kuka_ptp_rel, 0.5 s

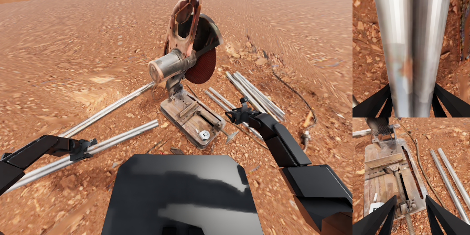R joints 0 33 5 -90 -33 21 37, 541 -299 287, 70 33 -64, 42 -91 -1, 50. L joints 1 -59 -25 59 -5 -56 -7, 330 553 153, 3 -8 -100, -90 -44 1, 54. Torso joints 320. Base. Camera 217 24 787, 49 0 -87, 1 -100 0

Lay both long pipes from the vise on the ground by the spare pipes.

R: GRIP(50.2)
L: GRIP(13.9)
SET_base({forward 12.6, left 16.7, turn_left -2.78})
